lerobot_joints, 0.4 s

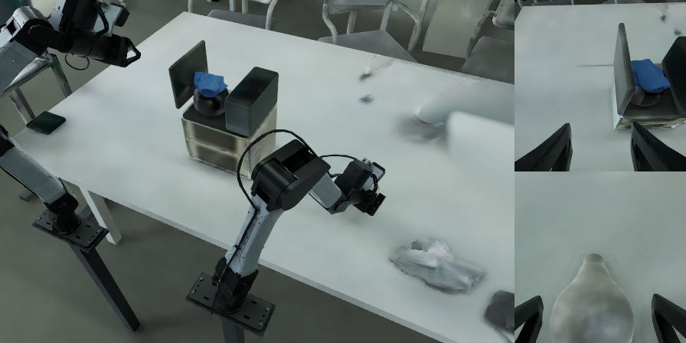R joints -27 116 56 26 -4 -2, 463 -478 49, 77 -31 -56, -38 -93 0, 90. L joints -27 77 109 -70 -21 -16, 310 170 424, 82 -1 -58, -2 -100 0, 49. Camera -319 -480 906, 61 29 -74, 42 -91 0
{"right_j1.pos": -26.6, "right_j2.pos": 116.0, "right_j3.pos": 56.4, "right_j4.pos": 25.5, "right_j5.pos": -3.5, "right_j6.pos": -2.4, "right_grip.pos": 92, "left_j1.pos": -27.2, "left_j2.pos": 76.8, "left_j3.pos": 109.3, "left_j4.pos": -70.4, "left_j5.pos": -21.1, "left_j6.pos": -15.8, "left_grip.pos": 50}

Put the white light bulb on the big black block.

{"right_j1.pos": -26.3, "right_j2.pos": 118.1, "right_j3.pos": 56.3, "right_j4.pos": 26.2, "right_j5.pos": -3.3, "right_j6.pos": -2.3, "right_grip.pos": 87, "left_j1.pos": -27.2, "left_j2.pos": 76.8, "left_j3.pos": 109.3, "left_j4.pos": -70.4, "left_j5.pos": -21.1, "left_j6.pos": -15.8, "left_grip.pos": 51}
